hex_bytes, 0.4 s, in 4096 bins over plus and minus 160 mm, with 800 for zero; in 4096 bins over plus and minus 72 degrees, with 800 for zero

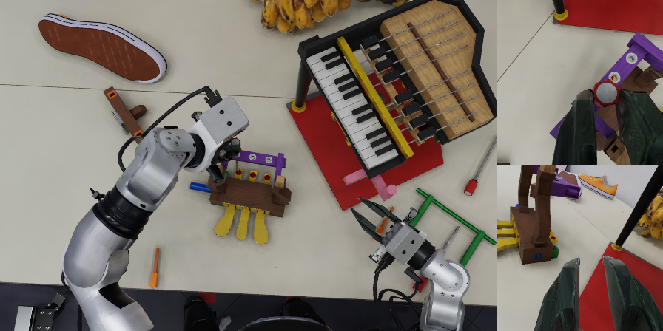R 187 812 190, -73 13 67, 61 -32 72, 18. L -24 754 280, 54 76 35, 54 -1 -84, 16. Camera 933, 0 95 31, 100 0 0

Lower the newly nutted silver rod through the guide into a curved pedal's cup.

800800800800800800C687AA800860800800800FFF
